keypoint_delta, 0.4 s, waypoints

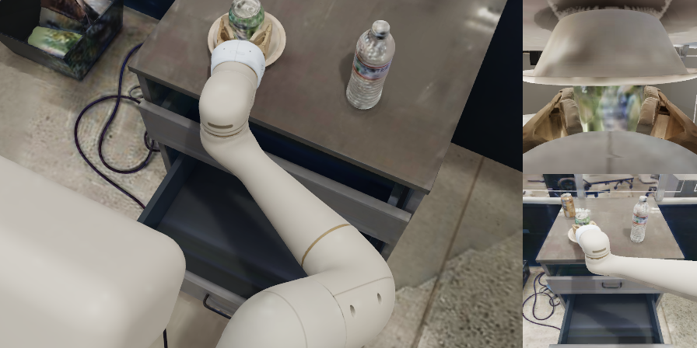R -27 845 760, 12 21 97, -99 0 12, 69. Camera 917, 0 89 46, 100 0 0

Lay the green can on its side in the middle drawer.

R500500500485500502515500498
